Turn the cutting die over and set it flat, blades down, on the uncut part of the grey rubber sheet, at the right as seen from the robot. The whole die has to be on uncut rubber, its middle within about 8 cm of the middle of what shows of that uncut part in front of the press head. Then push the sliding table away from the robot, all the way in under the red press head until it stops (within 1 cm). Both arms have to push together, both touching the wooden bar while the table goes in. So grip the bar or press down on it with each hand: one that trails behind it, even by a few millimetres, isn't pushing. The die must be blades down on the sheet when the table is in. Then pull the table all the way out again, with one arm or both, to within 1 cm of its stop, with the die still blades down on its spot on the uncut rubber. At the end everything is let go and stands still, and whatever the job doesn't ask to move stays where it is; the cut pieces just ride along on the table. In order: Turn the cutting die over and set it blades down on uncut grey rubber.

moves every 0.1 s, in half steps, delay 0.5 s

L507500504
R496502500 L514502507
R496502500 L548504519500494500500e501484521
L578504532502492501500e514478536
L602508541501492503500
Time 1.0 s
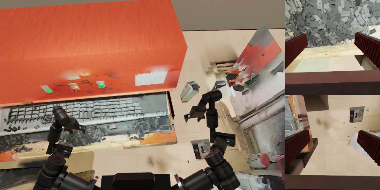C557 R597811384500600500600500503088e624778339 L374810361502600498600499506087e348782323

R496500500 L618512549501490503500
L627524554502492501500e573488547
L629536555502492501500e570488539
L624550552502490501500
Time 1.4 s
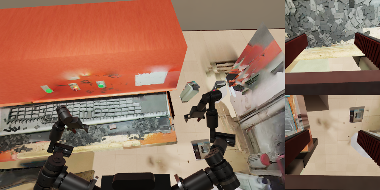C557 R597811384500600500600500503087e624778339 L383811364502600498600498509087e352780327

L625556550504490502500
L605552541502492501500
L586546534502494501500
L550532520
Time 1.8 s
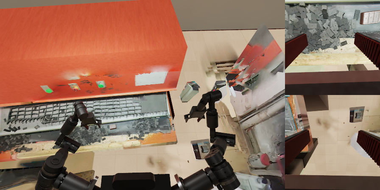C557 R597811384500600500600500503087e624778339 L408815375501600498599500515087e365777336

L522520509
L504512504
L499506502
L497504501
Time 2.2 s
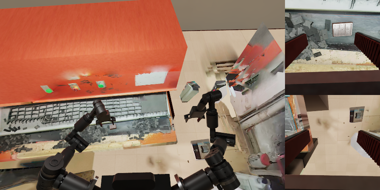C557 R597811384500600500600500503087e624778339 L430825384500600500598500521087e378776340

L497504501
L497504501
L497504501
hold
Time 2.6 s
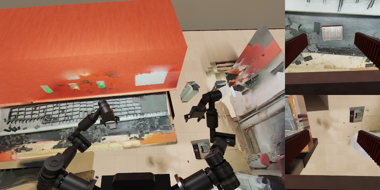C557 R597811384500600500600500503087e624778339 L433827384500600500598500520087e381776340

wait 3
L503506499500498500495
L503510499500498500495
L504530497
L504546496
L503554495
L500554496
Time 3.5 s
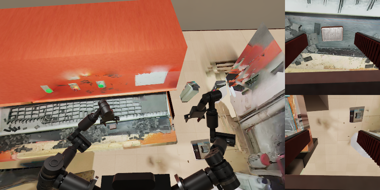C557 R597811384500600500600500503087e624778339 L433827385500600501598500522087e381777340

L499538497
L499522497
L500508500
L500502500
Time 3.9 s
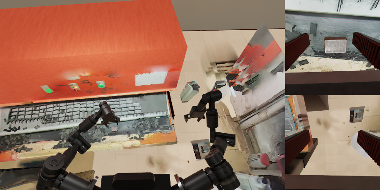C557 R597811384500600500600500503087e624778339 L434834385500600501597499523082e380779338

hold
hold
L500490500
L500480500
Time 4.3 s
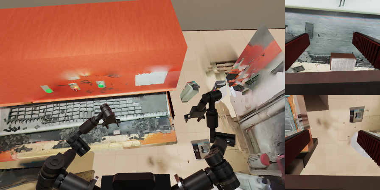C557 R597811384500600500600500503087e624778339 L434840385500600501597500523082e380781336

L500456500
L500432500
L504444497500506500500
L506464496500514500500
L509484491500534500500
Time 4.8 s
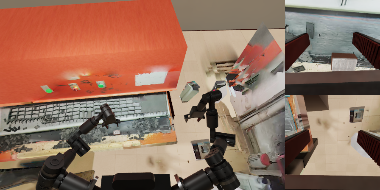C557 R597811384500600500600500503087e624778339 L433839384499600500597501522082e380780337

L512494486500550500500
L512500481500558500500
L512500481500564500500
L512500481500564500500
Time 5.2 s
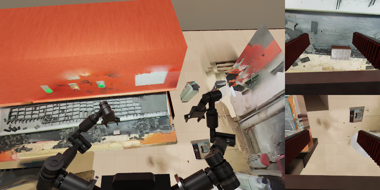C557 R597811384500600500600500503087e624778339 L434828384500600500598500518082e381777339

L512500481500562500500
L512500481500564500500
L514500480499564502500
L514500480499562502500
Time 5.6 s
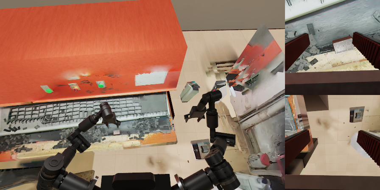C557 R597811384500600500600500503087e624778339 L436828380500600500597500475082e380775341

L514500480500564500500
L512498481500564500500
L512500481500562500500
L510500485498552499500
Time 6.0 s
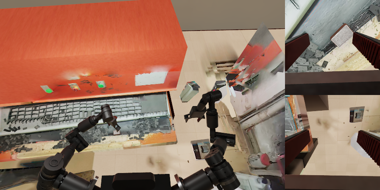C557 R597811384500600500600500503087e624778339 L439828377500600500574500433082e378773342

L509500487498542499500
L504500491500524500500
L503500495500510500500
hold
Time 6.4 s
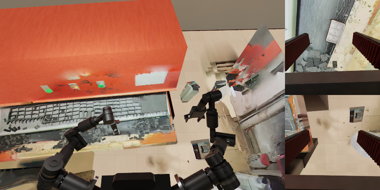C557 R597811384500600500600500503087e624778339 L442828373500600500534500406082e377771344

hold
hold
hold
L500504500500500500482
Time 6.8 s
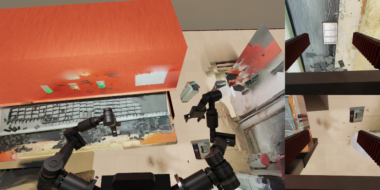C557 R597811384500600500600500503087e624778339 L443828371501600500514500401082e376770344

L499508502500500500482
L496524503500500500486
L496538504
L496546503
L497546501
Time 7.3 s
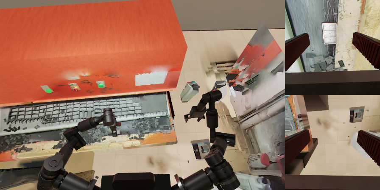C557 R597811384500600500600500503087e624778339 L443828371501600500514500401078e376770344

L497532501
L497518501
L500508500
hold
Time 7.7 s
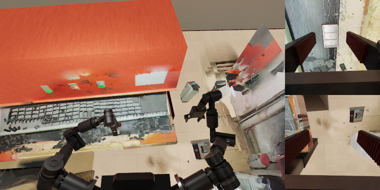C557 R597811384500600500600500503087e624778339 L443834372501600500513500401061e375772343

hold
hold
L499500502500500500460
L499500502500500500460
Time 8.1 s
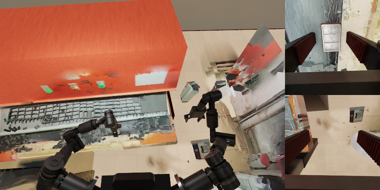C557 R597811384500600500600500503087e624778339 L443838372501600500514500401061e374773341

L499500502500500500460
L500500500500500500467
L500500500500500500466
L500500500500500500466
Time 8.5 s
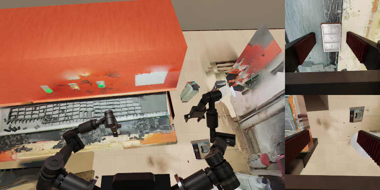C557 R597811384500600500600500503087e624778339 L443838372501600500514500401052e374773341

R493498501501500503500 L500490500
R487496500499500506500 L500482500
R455488505501502521500 L502450501
R427482508502504532500e488506501 L504420502501500498490
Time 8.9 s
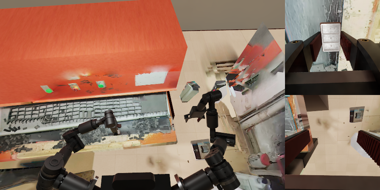C557 R597811384500600500600500503087e624778339 L443838372501600500514500401035e374773341

R402476509504504542500e481512497 L517408511502502483490
R392472511504502546500 L530410517503502470490
R386470510502504550500 L539426526506500456490
R383468511502504550500 L548440530506500447490
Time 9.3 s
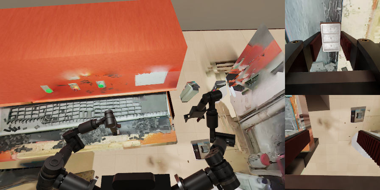C557 R593810384494600500600506503087e623779338 L442835372500600499514499401035e374772342

R383468511504504551500e452534474 L546448529505498445490
R383468511504504551500e454536466 L546448529506498443490
R386470509502504550500 L546450529506498443490
R386468509502504550500 L546452529504498442490
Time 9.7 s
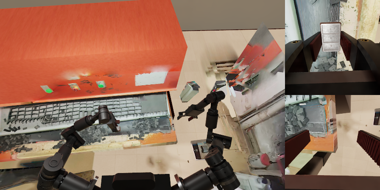C557 R572804386463593503593537500087e616783337 L449817375520598503512500401035e370771343

R384468510502504550500 L548450530504498442490
R384468510502504550500 L548450528502498441490
R385468508501504552500 L548448528502498441490
R386468509501504552500 L548448528501498443490
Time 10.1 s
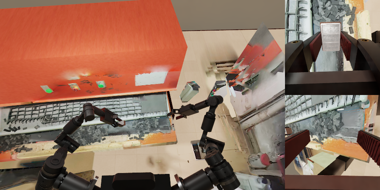C557 R548797389433574507574567500087e603790331 L458806382557582507511500401035e360778333

R386468509499504551500 L550448529501498443490
R386468509500504549500 L550446529502500441490
R396470507500504545500e451508440 L545452527502500447490
R409474504498504539500e473508446 L539456524499500453490
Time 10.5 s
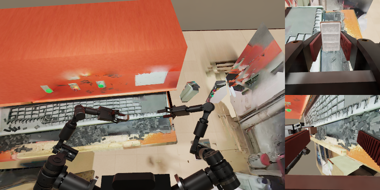C557 R524790391411545511545589500087e587796321 L468795388585551509510501401035e359788320

R445488499499502524500 L527468513500500469490
R471494499498500513500 L514482507497500483490
R489496499e516506495 L505492503499500493490
Re521508495 L502496501
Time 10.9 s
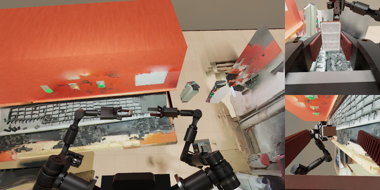C557 R501783394402511514512599501087e573798310 L478786394598515510510500401035e367796312

L501496498
L500496500
L500496500
hold
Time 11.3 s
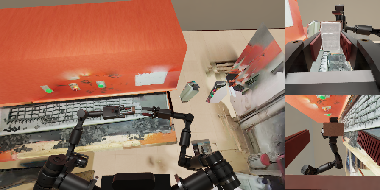C557 R493781394401500514500600501087e570799305 L481783396599500510510498401034e374798310

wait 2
R497500501500500500495
R495500502500500500495
R481500502e528508494
R469500500e532510494
R455502500
R449500504
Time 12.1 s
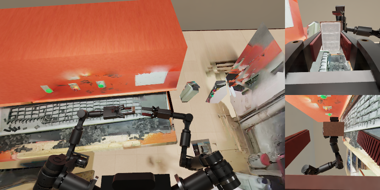C557 R493781394401500514500600501087e573800304 L481782396599500510510498401034e375798310

R453500506e514502503
R458498504e529504505
R475502501500500500460
R488502501500500500460
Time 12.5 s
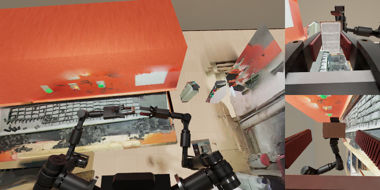C557 R488782394401500515500600501082e576801304 L481782396599500510510498401034e375798310

R496500500500500500460e521502503
R499500502500500500460e521504502
R499502497500500500460
R500500500500500500460
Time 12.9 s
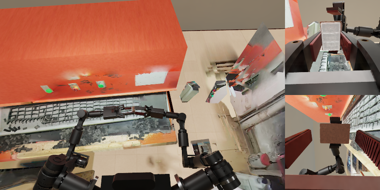C557 R480781395401500515500600501074e577801305 L481782396599500510510498401035e375798310

R500500500500500500460
L500500500499500502522
L500500500499500502522
L500500500500500500521
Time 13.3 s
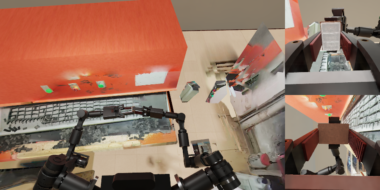C557 R479781396401500515500600501054e579801305 L481782396599499510510499401035e375798310

L500502500500500500508
hold
hold
hold
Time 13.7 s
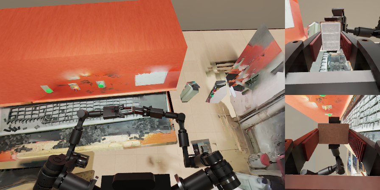C557 R479782396401500515500600500054e579801305 L481781396599499510510498401048e375798310

R504500500 L494500499500500500517
R509500500 L487500498500500500517
R523500503501500498490e539504508 L473502496501500503513
R535502506e552504512 L459502493
R540516518502500483490 L453514481499500515500
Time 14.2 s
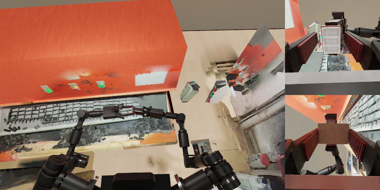C557 R480782395401500515500600500054e580801305 L481781396599499510510498401055e374798310

R540528527502500470490 L455526469497500528500
R543536539509500455490 L453540455498500544500
R545544549509500446490 L451548447496500554500
R547544554510500443490 L449550441498500559500
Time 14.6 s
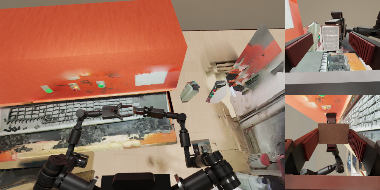C557 R484782396401500515501600501054e585801307 L477781395600500510510499400070e371798310

R549544555510498443490 L447550440499502560500
R549546553509498442490 L446550442500502558500
R549544555509500442490 L445550444499502557500
R549542555509500442490 L448546443498502559500
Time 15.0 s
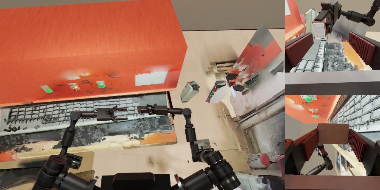C557 R492790403405529515529596502054e596797319 L468787387596527509511497401070e360794309

R549542555509498442490 L448546443498502559500
R549542553509498442490 L449544446499504557500
R549542553509500442490e452424557 L450544444499504557500
R548540553509500442490e439426548 L450542444498504559500
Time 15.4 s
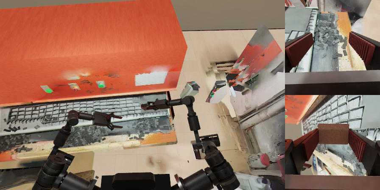C557 R502801413425564517565576506054e601784337 L457799373576565507512496401070e350786316

R545538553506500443490 L450542444496504558500
R538536545505500449490 L451540445497504556500
R536538540506500456490 L452542443495504555500
R521538526504500473490 L459538447495504551500
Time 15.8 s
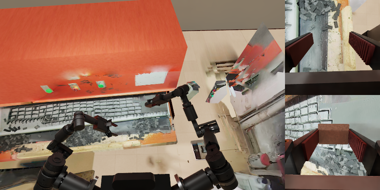C557 R513811424457588521590542510054e597769351 L446809361543590503512497401070e353777330

R509538513503500486490 L465532454496504545500e583510508
R504532504501500494490 L479520470497502528500e555512498
R502528501 L491510482498502513500
R500520500 L496504494
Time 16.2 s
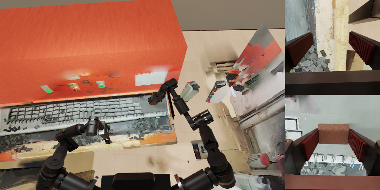C557 R523819434492597525599506510054e586757357 L434818350502600500513500401070e367772341

R501514498
R502510501
R502508501
R502504501
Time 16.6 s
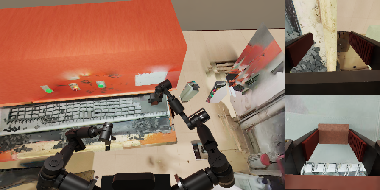C557 R524826436498597526599500510054e582756357 L429823342480598498511500401070e378772343

hold
hold
hold
hold
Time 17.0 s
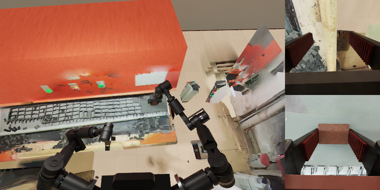C557 R524827436497596526599500511054e582756357 L429823343480598498511500401070e379772343

hold
R500502500500500500522
R500502500500500500522
R500500500500500500521
R500500500500500500508
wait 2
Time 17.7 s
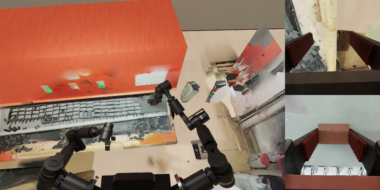C557 R524827436497596526599500511054e582756357 L429823343480598498511500401070e379772343

hold
R500490500
R500480500
R498454499
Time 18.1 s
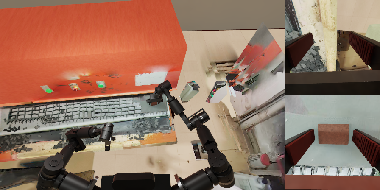C557 R524827436497596526599500511074e581756357 L429823343480598498511500401070e379772343

R499434497
R486446480500488500500
R477468460500476500500
R459492424500460500500
R446506397500446500500
R442512382500440500500
R439512379501438503500
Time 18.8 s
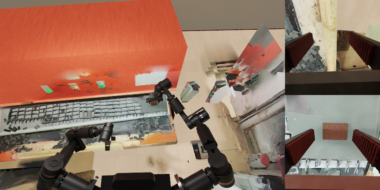C557 R522817434496596526599500514074e582755358 L429823343480598498511500401070e379772343

R438512378499438502500
R439514376500438500500e497532479
R438512378500438500500e488530479
R435512374499438502500
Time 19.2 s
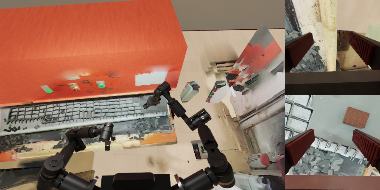C557 R511816415487596523588500548074e585759356 L429823343480598498511500401070e379772343

R437512375499440502500
R437512375499438502500
R438510378500438500500 L500502500
R439510380500442500500 L500506500
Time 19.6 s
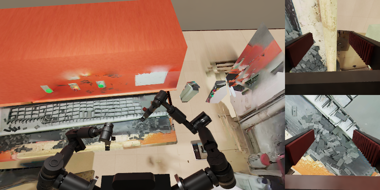C557 R500819391479596516557499582074e587765353 L429823343480598498511500401070e379772343

R450512406499454502500 L501520503
R465516431499466502500 L500532504
R482536464500484500500 L498546504
R494554486 L496554503
